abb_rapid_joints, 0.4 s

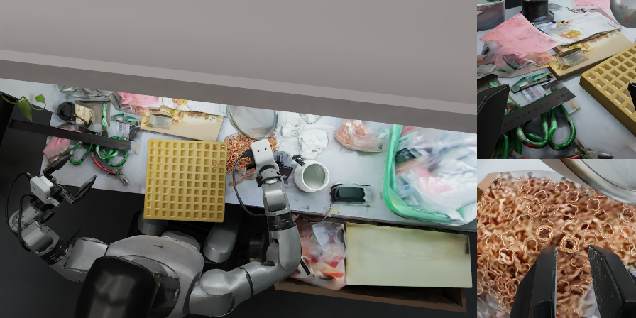R joints -40 -52 35 3 56 54 8, 344 -154 45, 49 35 -79, 57 -82 -1, 21. L joints 23 21 72 -40 -23 46 -80, 163 276 174, 88 -38 -27, -39 -92 4, 82. Camera 248 -124 1011, 6 2 -100, 29 -96 0
T_ROB_R: MoveAbsJ [-39.8,-51.8,34.8,3.4,55.8,54.0,8.0], vmax, fine, tool0;
T_ROB_R: g_MoveTo 20.9;
T_ROB_L: MoveAbsJ [23.1,20.5,71.9,-40.2,-23.3,46.5,-79.9], vmax, fine, tool0;
T_ROB_L: g_MoveTo 81.8;

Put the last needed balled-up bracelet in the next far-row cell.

T_ROB_R: MoveAbsJ [-41.8,-49.9,35.7,6.6,54.8,53.8,8.5], vmax, fine, tool0;
T_ROB_R: g_MoveTo 2.8;
